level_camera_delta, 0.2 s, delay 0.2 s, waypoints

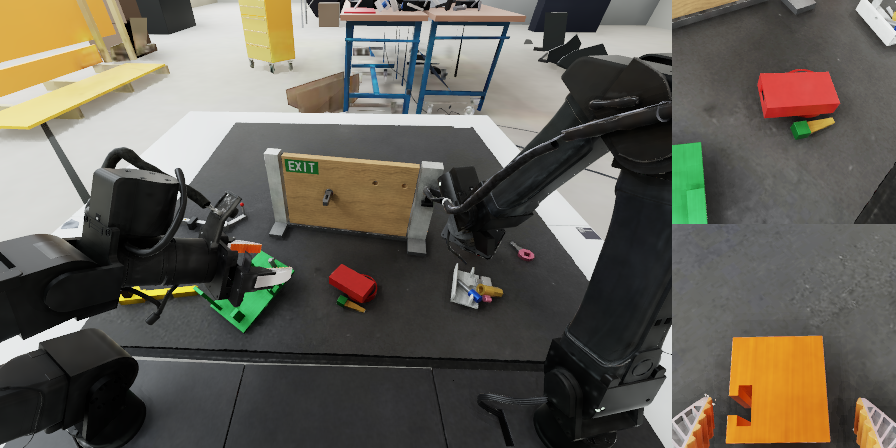R 314 460 491, 49 69 53, 74 -2 -67, 57. L -103 332 309, 72 50 48, 64 -22 -74, 90. Camera 487, 0 65 76, 100 0 0

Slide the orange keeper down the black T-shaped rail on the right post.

R498501499500499501501 L500501500500501500500
